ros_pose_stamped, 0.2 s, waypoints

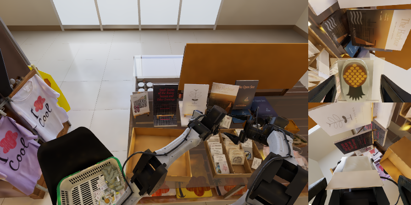R 384 -340 220, 68 66 -31, -55 19 -81, 92. L 426 -287 214, 64 -56 -52, 53 -16 83, 60. Camera -51 53 876, 67 -4 -74, -4 -100 2
right_pose: {position: {x: 0.3840, y: -0.3404, z: 0.2202}, orientation: {x: -0.632, y: 0.504, z: -0.075, w: 0.584}}
right_gripper: {position: 0.0916}
left_pose: {position: {x: 0.4258, y: -0.2869, z: 0.2137}, orientation: {x: 0.748, y: 0.447, z: 0.152, w: 0.467}}
left_gripper: {position: 0.0601}

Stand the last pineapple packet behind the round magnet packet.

right_pose: {position: {x: 0.3889, y: -0.3437, z: 0.2231}, orientation: {x: -0.638, y: 0.505, z: -0.091, w: 0.575}}
right_gripper: {position: 0.0801}
left_gripper: {position: 0.0537}
